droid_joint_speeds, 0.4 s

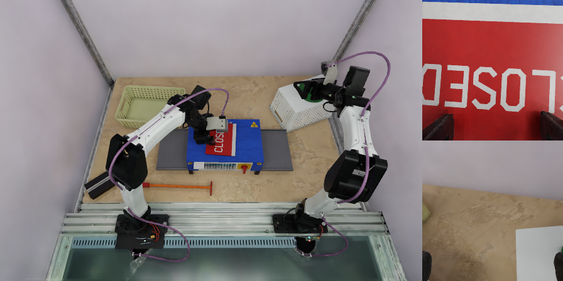R joints -18 91 82 -23 -45 -7, 459 -323 292, 78 50 -39, 41 -87 -28, 88. L joints -34 104 92 -59 22 55, 310 29 154, 4 -47 -88, -100 1 -5, 61. Camera -166 25 949, 50 1 -87, 0 -100 -1

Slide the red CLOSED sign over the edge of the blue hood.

[0.00, 0.00, 0.00, 0.00, 0.00, 0.00, 0.00, -0.10, 0.18, 0.25, -0.06, -0.02, -0.12, 0.32]
